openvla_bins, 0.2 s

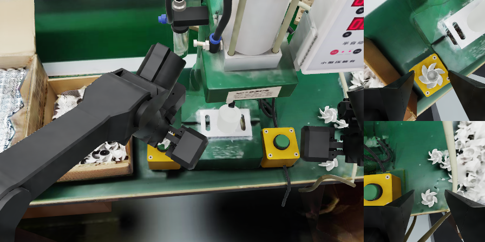R 304 44 653, 2 0 100, 100 4 -2, 50. L -35 29 648, 18 22 96, 84 47 -27, 57. Camera 676, 1 -45 -90

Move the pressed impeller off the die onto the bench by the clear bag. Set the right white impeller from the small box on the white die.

114 123 108 153 116 104 78 128 128 128 128 128 128 169
